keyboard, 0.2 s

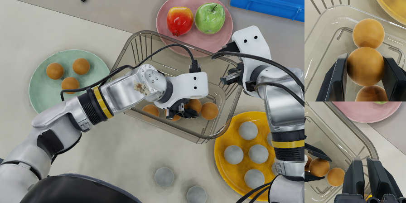R 164 577 290, -23 81 54, 92 1 38, 7. L 100 665 249, 68 73 -2, -1 -2 -100, 34. Camera 695, 0 93 37, 100 0 0

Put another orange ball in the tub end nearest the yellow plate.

R> x7 L> d3 f3 s2 x10
